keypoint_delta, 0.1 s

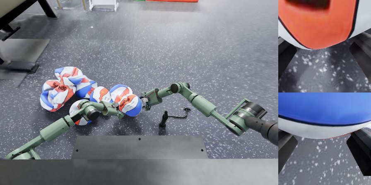R 14 828 506, -54 81 22, -27 -42 87, 59. L -131 852 454, 44 83 34, 57 4 -82, 60. Base. Camera 927, 0 81 59, 100 0 0

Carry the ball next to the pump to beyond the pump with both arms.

R500500500499497504501501496 L500500500497500504502500497 B506499485
